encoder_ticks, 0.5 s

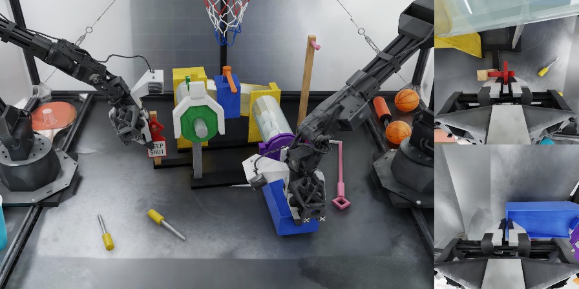R joints 28 9 26 -1 53 21, -168 -148 57, -1 2 -100, 99 15 -1, 4. L joints 7 -21 55 1 30 -1, 38 177 100, 6 -44 -90, -99 -13 -1, 6. Camera -830 7 729, 81 1 -59, 1 -100 0
2368,2148,2346,2031,2654,2283,4,2125,1805,2674,2062,2393,2042,6

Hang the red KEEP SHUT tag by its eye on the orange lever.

2369,2156,2349,2033,2651,2276,0,2130,1807,2676,2063,2401,2040,0
